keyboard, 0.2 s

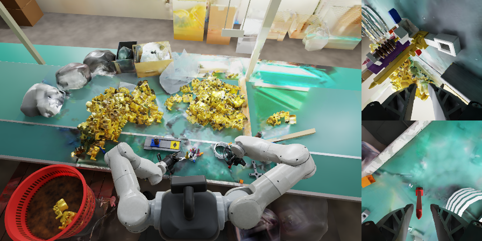R 326 1206 465, 0 100 1, -70 0 71, 28. L -19 1241 546, 60 36 71, -69 69 24, 17. Camera 1310, -1 84 54, 100 1 0

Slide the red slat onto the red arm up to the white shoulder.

R> f12 s1 x1 L> x1
